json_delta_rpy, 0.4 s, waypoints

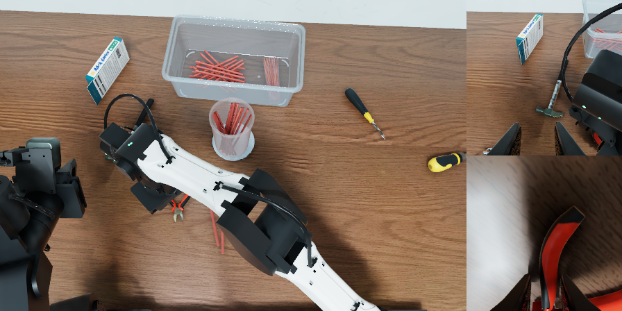R 267 149 16, -1 -2 -100, 71 -70 1, 22. L 247 286 233, 87 2 -48, 2 -100 0, 23. Camera 1 -2 858, 40 1 -91, 4 -100 0

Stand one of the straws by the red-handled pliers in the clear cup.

{"right": {"position": {"x": 3.3, "y": 3.4, "z": 32.3}, "rotation": {"roll": 1.0, "pitch": -0.6, "yaw": 0.1}, "grip": 0.23}, "left": {"position": {"x": -0.7, "y": -0.3, "z": 0.1}, "rotation": {"roll": 0.4, "pitch": -0.3, "yaw": 0.5}, "grip": 0.24}}
